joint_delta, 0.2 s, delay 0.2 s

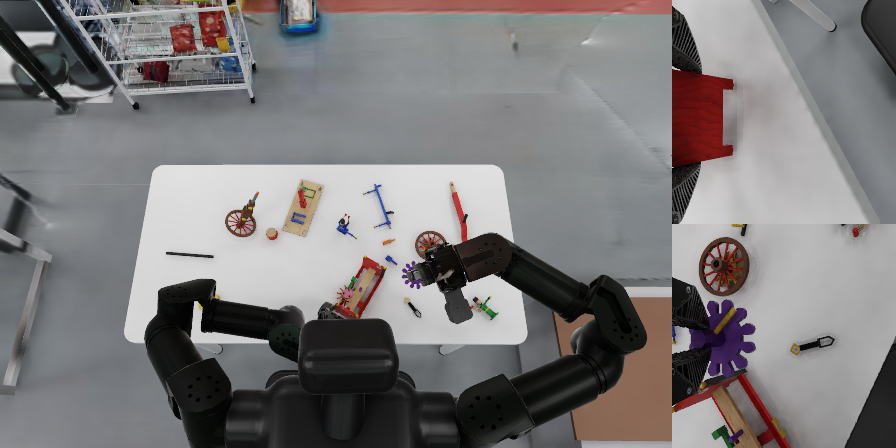R joints -81 -68 83 -123 37 -55 64, 359 -203 185, 22 10 -97, -40 92 1, 16. L joints -56 37 -103 -128 -82 -16 -72, 273 -15 37, 43 -25 -87, 50 86 0, 74. Camera 29 1 1346, 37 1 -93, 1 -100 -1

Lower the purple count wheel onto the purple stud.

R517580447531566367431484 L500500500500500500500459
